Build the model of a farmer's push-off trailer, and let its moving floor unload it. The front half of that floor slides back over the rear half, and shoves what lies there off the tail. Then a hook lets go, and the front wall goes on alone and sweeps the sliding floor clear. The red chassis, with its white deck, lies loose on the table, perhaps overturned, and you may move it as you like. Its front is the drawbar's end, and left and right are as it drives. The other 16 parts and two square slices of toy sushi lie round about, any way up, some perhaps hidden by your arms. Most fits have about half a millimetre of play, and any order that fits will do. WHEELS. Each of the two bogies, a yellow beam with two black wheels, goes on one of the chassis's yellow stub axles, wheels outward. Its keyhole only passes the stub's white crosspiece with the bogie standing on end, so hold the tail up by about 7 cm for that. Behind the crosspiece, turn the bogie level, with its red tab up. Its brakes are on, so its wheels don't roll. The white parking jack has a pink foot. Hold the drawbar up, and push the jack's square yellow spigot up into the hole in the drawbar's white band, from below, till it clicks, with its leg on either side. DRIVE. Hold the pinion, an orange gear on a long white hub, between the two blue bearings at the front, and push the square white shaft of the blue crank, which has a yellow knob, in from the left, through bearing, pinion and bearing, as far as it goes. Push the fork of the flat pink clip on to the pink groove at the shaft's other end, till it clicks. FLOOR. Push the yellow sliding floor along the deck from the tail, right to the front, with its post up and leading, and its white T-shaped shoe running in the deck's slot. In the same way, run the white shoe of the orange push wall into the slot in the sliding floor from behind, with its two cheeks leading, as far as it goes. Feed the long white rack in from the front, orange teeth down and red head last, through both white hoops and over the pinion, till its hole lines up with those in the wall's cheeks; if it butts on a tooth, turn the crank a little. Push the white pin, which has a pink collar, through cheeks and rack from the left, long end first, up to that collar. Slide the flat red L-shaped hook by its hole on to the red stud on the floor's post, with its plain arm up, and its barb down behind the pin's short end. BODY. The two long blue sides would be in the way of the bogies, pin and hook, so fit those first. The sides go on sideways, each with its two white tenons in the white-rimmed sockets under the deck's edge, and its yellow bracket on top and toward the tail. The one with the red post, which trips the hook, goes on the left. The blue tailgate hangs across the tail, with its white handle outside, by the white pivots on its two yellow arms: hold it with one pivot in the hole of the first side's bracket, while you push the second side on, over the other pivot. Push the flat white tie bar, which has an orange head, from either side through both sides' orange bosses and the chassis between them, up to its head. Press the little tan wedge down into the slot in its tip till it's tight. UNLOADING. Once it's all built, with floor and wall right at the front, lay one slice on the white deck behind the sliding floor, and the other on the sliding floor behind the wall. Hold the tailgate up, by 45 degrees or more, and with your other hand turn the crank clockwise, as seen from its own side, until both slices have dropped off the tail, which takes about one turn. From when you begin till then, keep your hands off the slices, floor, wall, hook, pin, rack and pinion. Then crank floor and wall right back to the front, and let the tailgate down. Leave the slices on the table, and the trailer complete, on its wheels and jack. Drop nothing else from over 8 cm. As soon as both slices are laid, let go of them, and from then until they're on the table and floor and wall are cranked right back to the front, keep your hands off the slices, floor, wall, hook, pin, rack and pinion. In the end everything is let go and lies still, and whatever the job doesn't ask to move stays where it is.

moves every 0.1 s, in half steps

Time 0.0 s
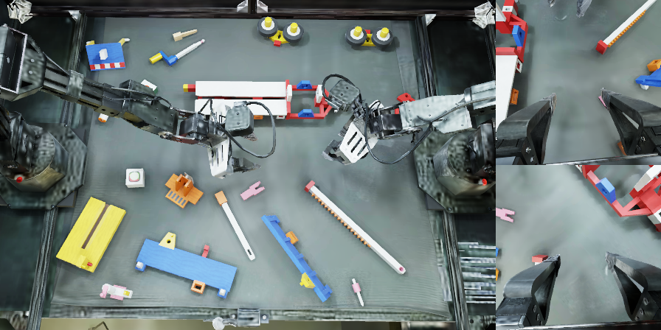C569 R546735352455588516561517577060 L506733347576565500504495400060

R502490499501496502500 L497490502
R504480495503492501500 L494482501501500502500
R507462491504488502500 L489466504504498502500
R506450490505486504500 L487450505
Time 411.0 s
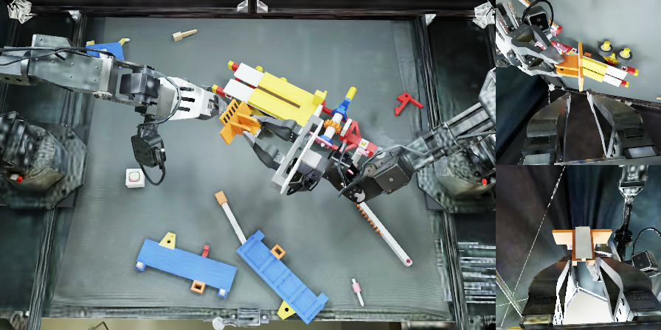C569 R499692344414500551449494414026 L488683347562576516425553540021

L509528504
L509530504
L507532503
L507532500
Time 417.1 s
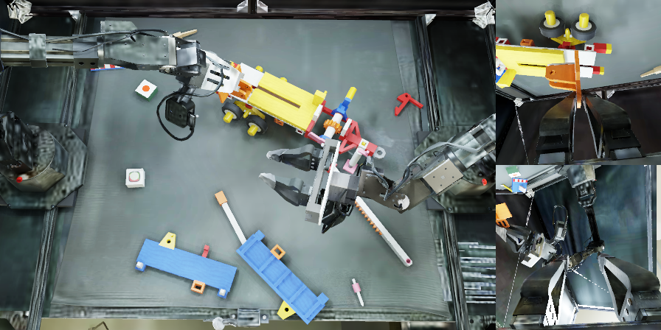C569 R506686321405517525471473408037 L491708380536587534414517548005

R498484443481476495500 L492532568514500520496
R500476434481472495500 L492530568514500520496
R504470425476468495500 L492534568514500520496
R503478442482476497500 L492524549511500514496
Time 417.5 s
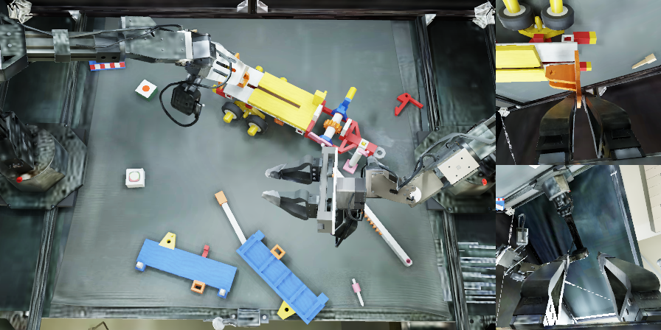C569 R506682311403521507485462409037 L490714391526588540413504549005

R506476440484474496500 L501522525507500508496
R509468434481470495500 L512520504
R509472445482476497500 L512516500
R513468443483474499500 L506508499
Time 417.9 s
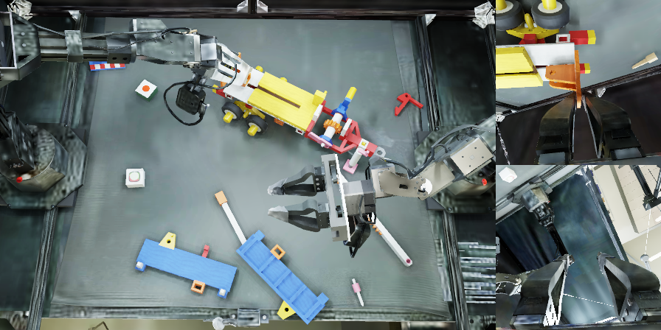C569 R507677302403522491498454411037 L491717393524588542412501548005

R519464438482470497500
R516468444485474498500
R521462446485474498500
R525458441483472499500
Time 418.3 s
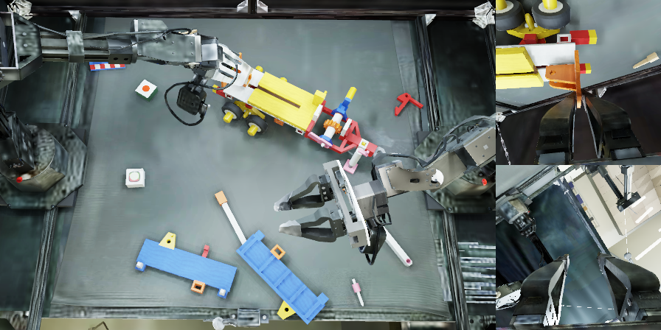C569 R510670293406521474511446417037 L491717393524587542413501548005

R524464446486474499500
R528460446486472499500
R533456446486468499500
R530456452486472499500
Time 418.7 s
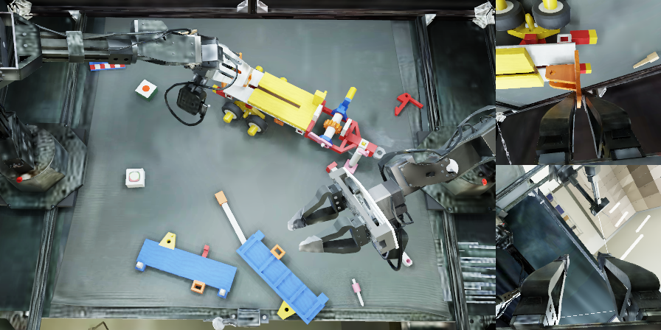C569 R516661284412518456526440424037 L492717393524587542413500549005

R531456458486472499500
R535454458487470501500
R534458463487472501500
R534456468484474500500
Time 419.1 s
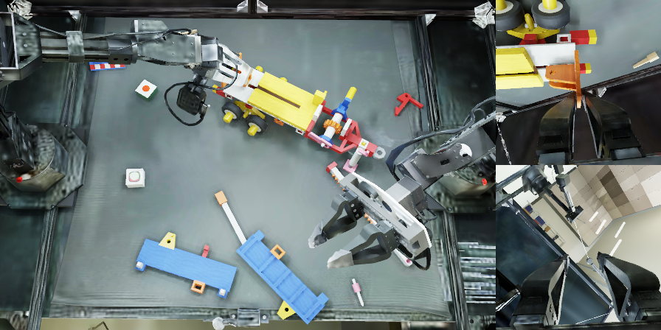C569 R523653277421513440540437433037 L491717393524587542413500549005

R540450469483472499500
R539452472486472499500
R543456474490470499500
R546452475491470501500
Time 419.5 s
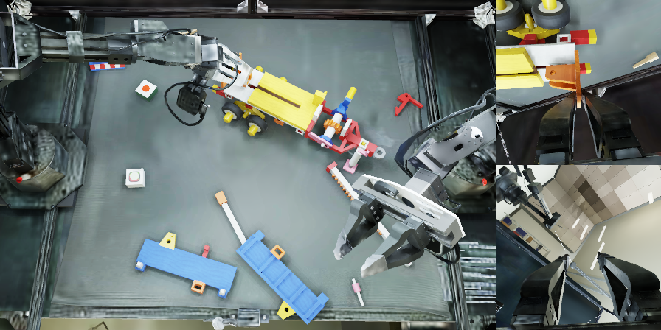C569 R531644272432507427552434446037 L491717393524587542413500549005

R543456479493472500500
R548456483494470501500
R551456488494468501500
R542464492496472500500
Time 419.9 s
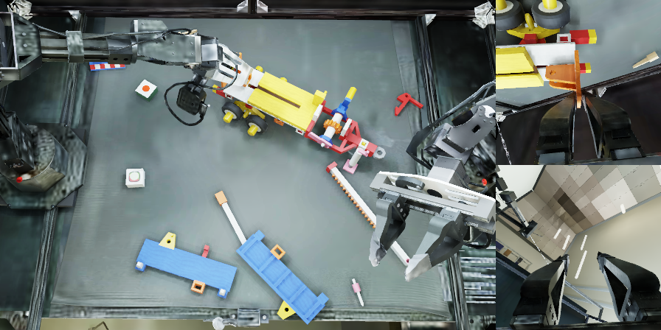C569 R540635270447503415563435458037 L491717393524587542413500549005

R544466499499468498500
R548466511502462499500
R528484539510464494500
R505504562516470488500
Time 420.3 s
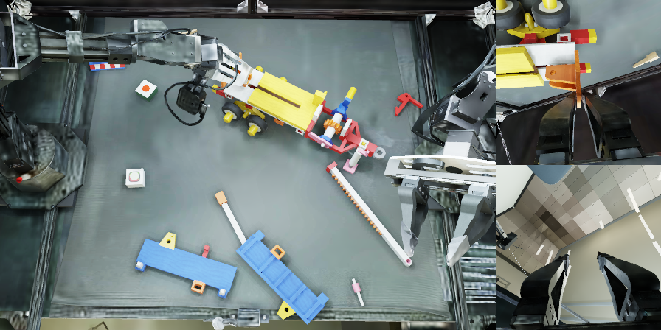C569 R548629274466506406572438469037 L491717393524587542413500549005

R488516554515482486500
R469528549511494484500
R458536546509500480500
R444542559508504479500
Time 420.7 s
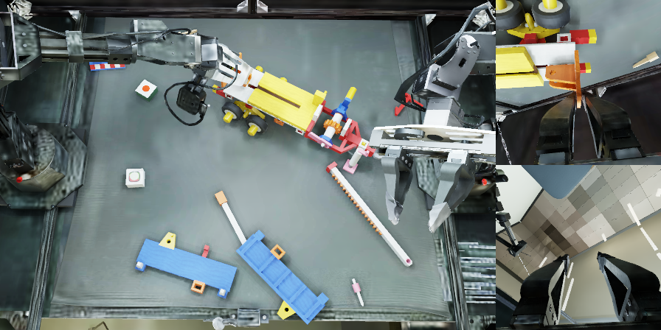C569 R545633283470517406570437467037 L491717393524587542413500549005

R456532543503504482500
R457532544503506482500
R452534548502508480500
R444542562503510477500
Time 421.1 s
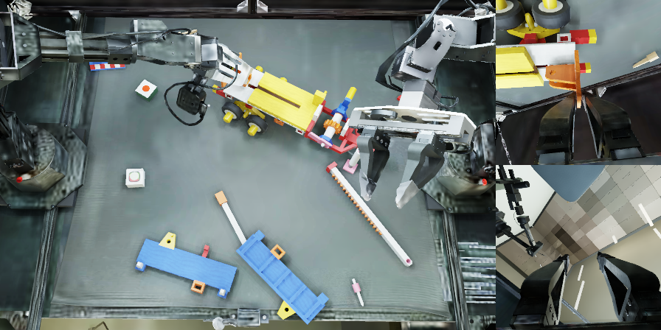C569 R539638292468523408564433461037 L491717393524587542413500549005

R457532544500508481500
R459532545500508481500
R456536552500510481500
R450542565501514478500
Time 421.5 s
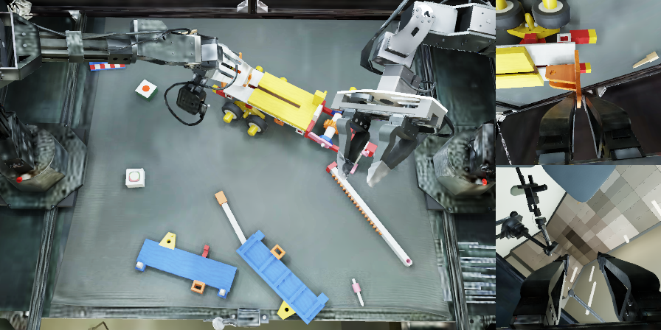C569 R533644301465528411556430455037 L491717393524587542413500549005

R461532549499510482500
R464532549497510483500
R463536555498512480500
R457542568498516478500
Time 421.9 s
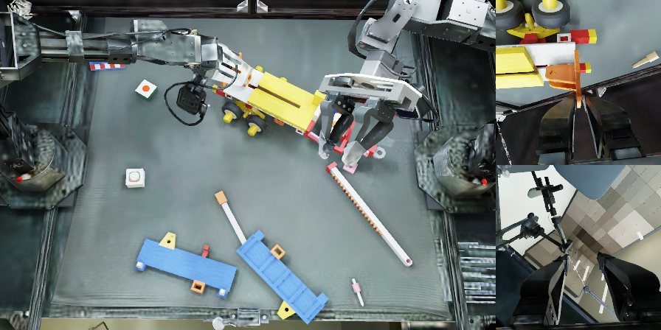C569 R527649310461533414547427450037 L491717393524587542413500549005

R467532550497512483500
R470532551494510482500
R469538558496512481500
R466544572497516479500
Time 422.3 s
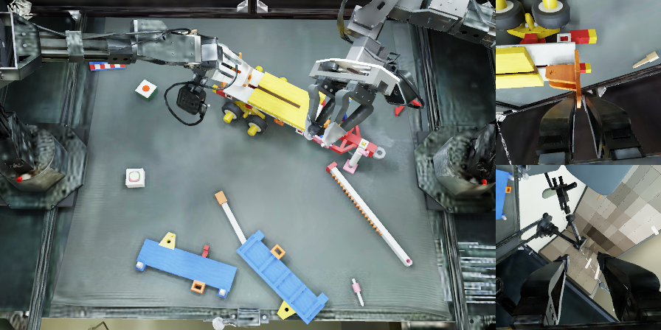C569 R523654320458537417538425447037 L491717393524587542413500549005

R474532550495512484500
R477534551494512482500
R475540559493514481500
R473544572493516481500
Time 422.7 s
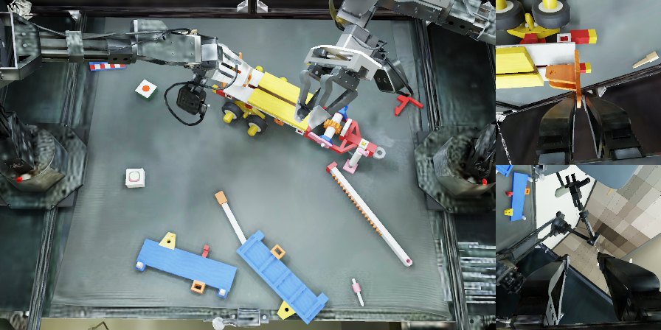C569 R520660329454541421528422444037 L491717393524587542413500549005

R479532554494512485500
R483534554494512485500
R485538560492514484500
R483548573492518479500
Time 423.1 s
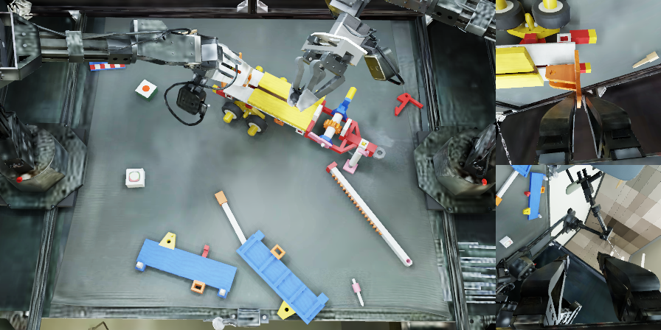C569 R518666340451544424519420442037 L491717393524587542413500549005

R488534554492512484500
R490534553494512485500
R490540562492514484500
R490548573491518482500
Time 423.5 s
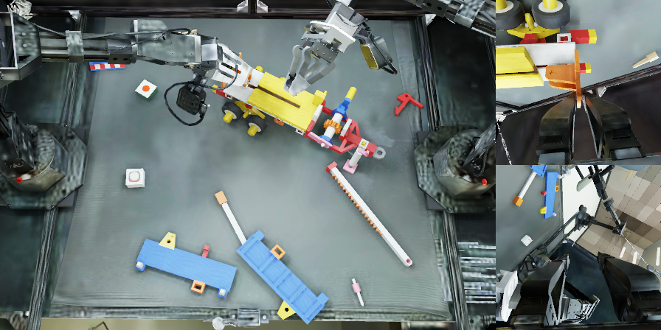C569 R516672350449547428508419442037 L491717393524587542413500549005

R492534553492514486500
R497536553492514486500
R498542559491516485500
R500550574491518482500
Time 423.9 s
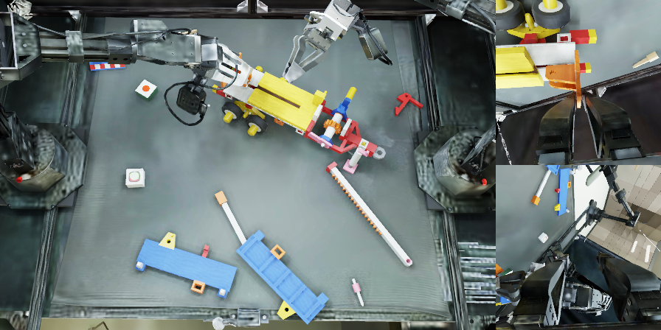C569 R516678360447550431498418442037 L491717393524587542413500549005

R499538557492514486500
R503538552490514487500
R504542558491516485500
R507550570490520483500
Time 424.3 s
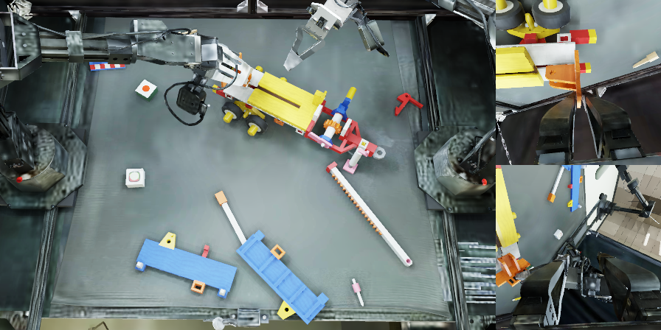C569 R517685369445552435488418444037 L491717393524587542413501549005

R506538552490514487500
R509540550490514487500
R511544554490516487500
R517552567491520485500
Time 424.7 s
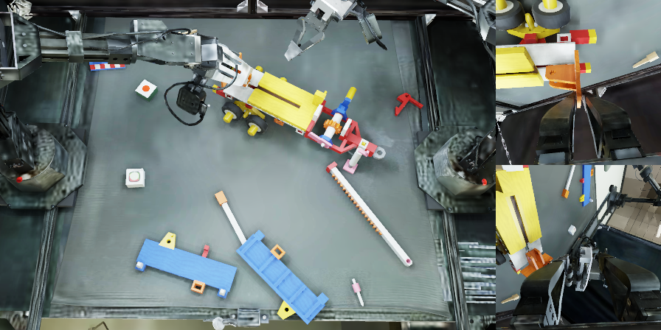C569 R519691379443555439478418447037 L491717393524587542413500549005

R510538548490516487500
R513542546490516487500
R515544549490516487500
R517548553490516487500
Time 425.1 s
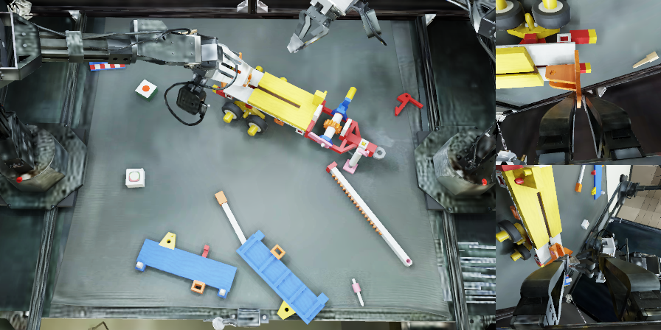C569 R522698388442557442469419450037 L491717393524587542413500549005

R517544548490516487500
R512536539491514489500
R511530531490512492500
R509526527491510493500
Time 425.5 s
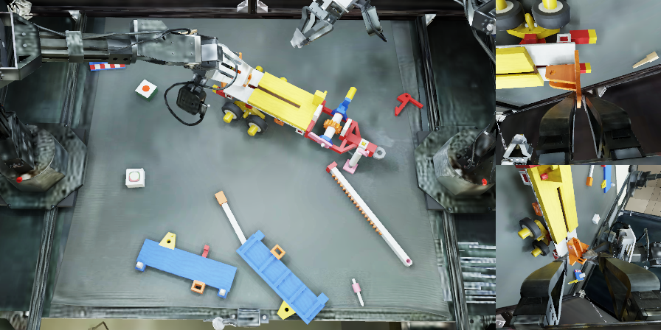C569 R525704394441559445462420454037 L491717393524587542413500549005

R506520518492508495500
R506516515492508495500
R503514512492508495500
R504516514492508495500
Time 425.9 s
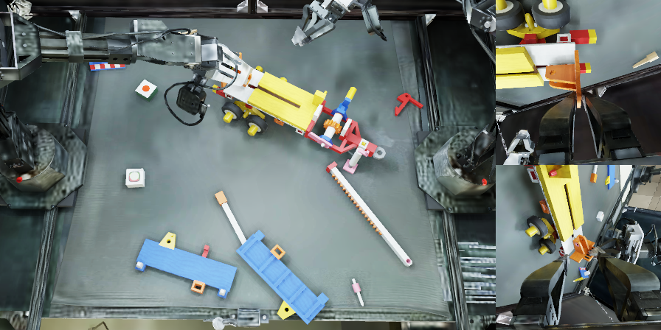C569 R525706396441560446460420455037 L491717393524587542413500549005

R505516513492506495500
R505514513491506496500
R505516513491508496500
R503512510491506496500
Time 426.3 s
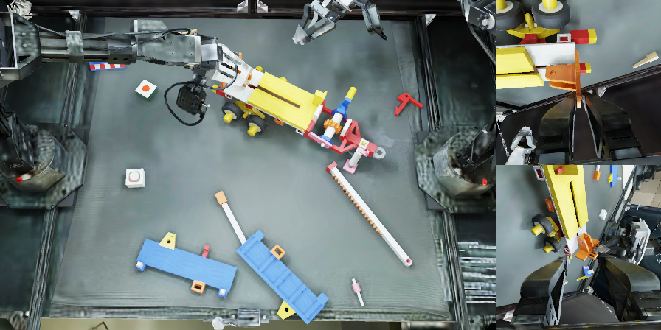C569 R526708399441561447458421456037 L491717393524587542413500549005

R503510505493504497500
R501506502493504497500
R501504502492504498500
R500504500493504500500
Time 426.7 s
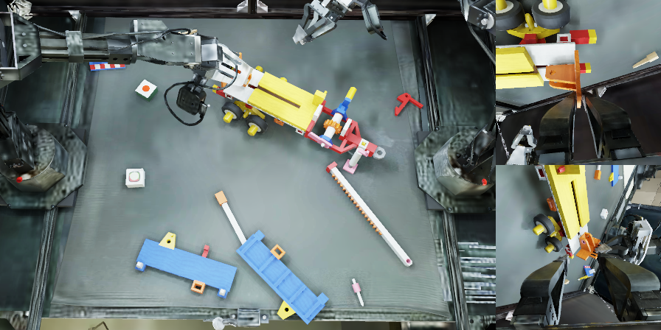C569 R526708399441561447457421457037 L491717393524587542413500549005

R500504500493504500500
hold
R502506499
hold
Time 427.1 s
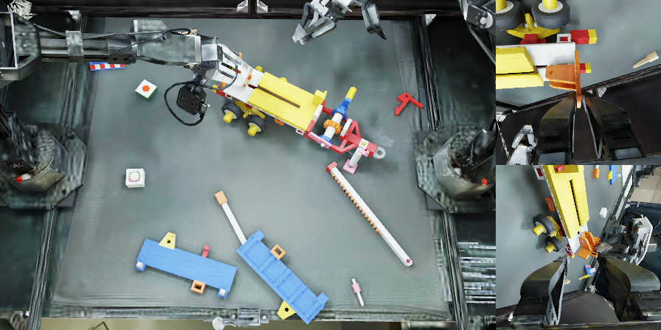C569 R526708399440560447457420459037 L491717393524587542413500549005

R501504497
R502504496
R502502496
hold
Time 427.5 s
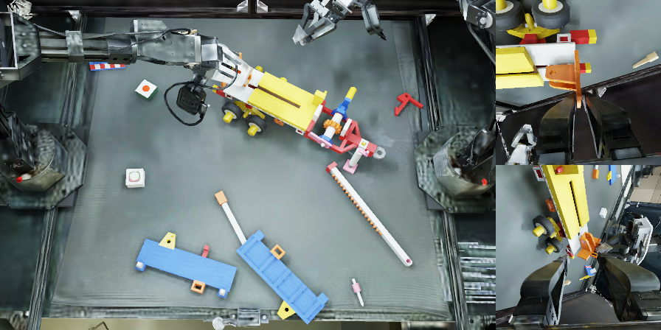C569 R526709399440559447456420460037 L491717393524587542413500549005

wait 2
L503498498
L508494498501500497496
L515494494
L518496491
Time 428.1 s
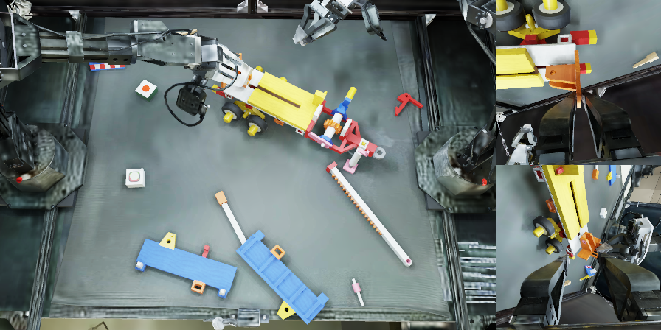C569 R527709399440559446456420460037 L492717392524587542413501549005

L518494491
L516496495
L512498497
L509500499
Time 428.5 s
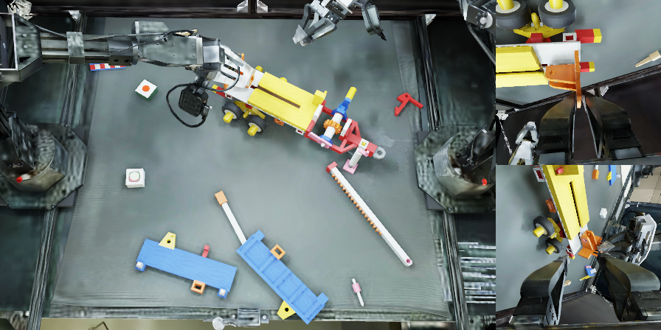C569 R527709399440559446456420460037 L493716391525587542413501549005

L509500499
L509500499
L506502499
hold
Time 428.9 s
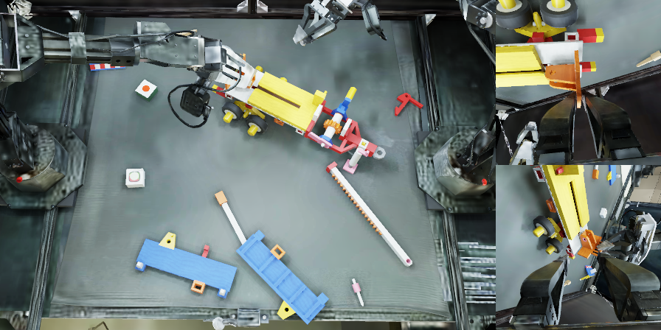C569 R527709399440559447456420460037 L494717391525587543413501549005

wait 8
L503500501
L504500500
L506500499
L507500496
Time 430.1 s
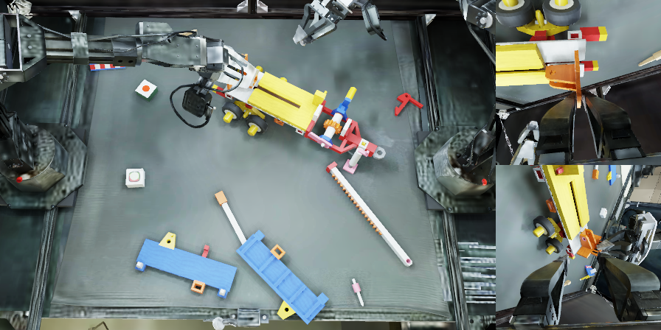C569 R527709399440559446456420460037 L495716391525587543413501549005

L507500496
L506500494
L508502493
L510500494
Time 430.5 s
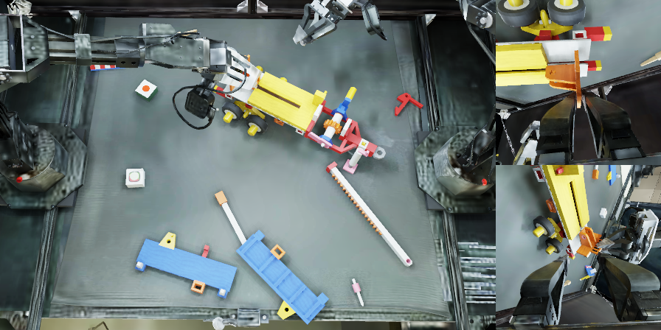C569 R527709399440559446456420460037 L496716390525587543413501549005

L509502492
L510500494
L508502493
L508500493
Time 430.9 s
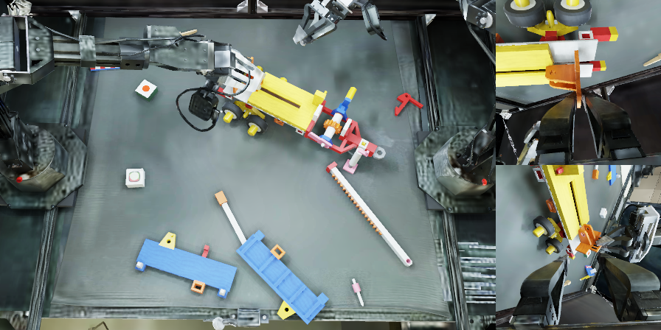C569 R527709399440559446456420460037 L498717389525587543413501549005

L507498496
L507500496
L503500498
L502498496
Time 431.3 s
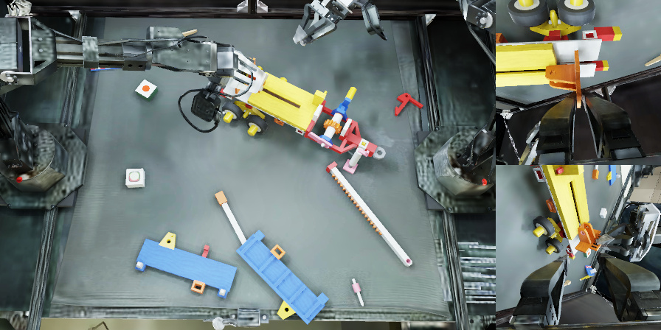C569 R527709399440559446456420460037 L499717389525587543413501549005

hold
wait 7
L509498495
L517500490
L529500483
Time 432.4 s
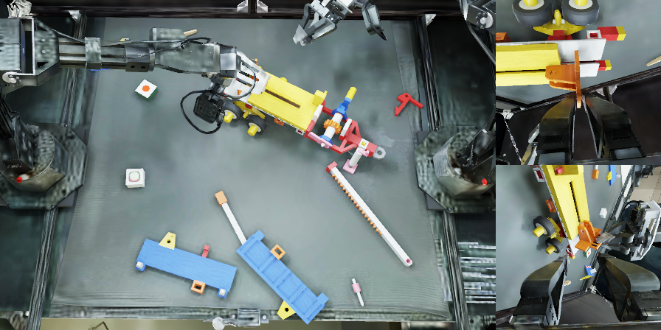C569 R527709399440559447456420460037 L501716388525587543413501549005

L536500478
L541502475
L545500473
L544498476
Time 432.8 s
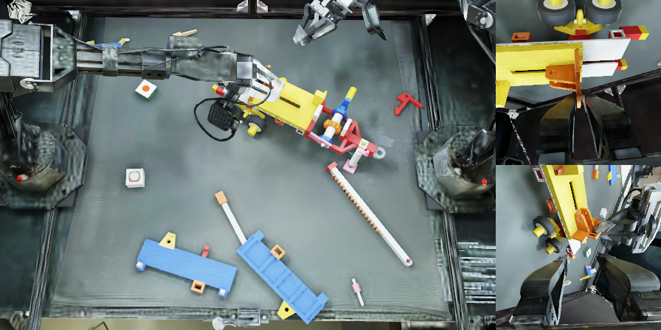C569 R527709399440559447456420460037 L508717383525587543413501549005

L544498476
L539500476
L534498479
L527498484
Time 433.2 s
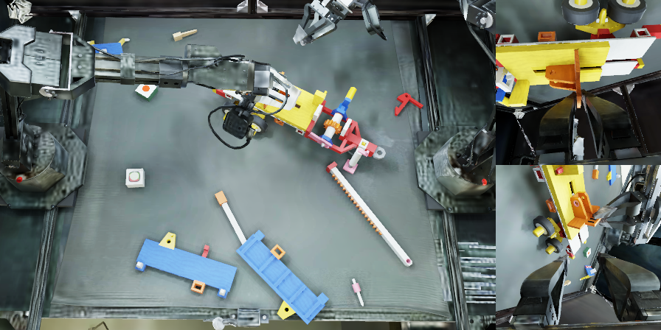C569 R527709399440559447456420460037 L515716380525587543413501549005

L521496488
L517498490
L515498494
L515498491
